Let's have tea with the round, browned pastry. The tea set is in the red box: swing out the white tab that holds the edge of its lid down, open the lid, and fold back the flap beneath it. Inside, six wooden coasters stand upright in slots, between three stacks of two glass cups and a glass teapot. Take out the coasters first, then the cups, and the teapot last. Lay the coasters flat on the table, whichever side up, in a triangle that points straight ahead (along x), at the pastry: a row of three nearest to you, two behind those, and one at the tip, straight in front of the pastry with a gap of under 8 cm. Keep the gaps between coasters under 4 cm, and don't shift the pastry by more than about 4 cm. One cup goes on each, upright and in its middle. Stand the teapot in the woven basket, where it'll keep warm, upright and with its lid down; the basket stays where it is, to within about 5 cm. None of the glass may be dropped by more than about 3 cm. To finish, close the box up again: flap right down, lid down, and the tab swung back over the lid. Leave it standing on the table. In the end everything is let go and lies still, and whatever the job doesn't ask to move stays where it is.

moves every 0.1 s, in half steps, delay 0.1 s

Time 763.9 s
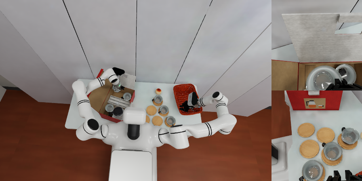C563 R591791364451586512524500597017e621701306 L472792406509597524593501462005e420710360

L595468441500540498496
L611476440502544500496
L629492437500548500496
L631504441500548500496
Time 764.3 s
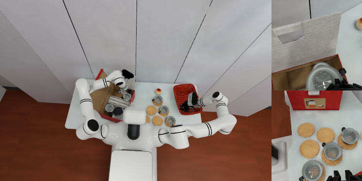C563 R591791364451586512524500597017e621701306 L489788396515597521580501440005e426708362

L629520441500548498496e589526509
L627532439500548498496e590532501
L617552433498546498496
L610564432498546498496
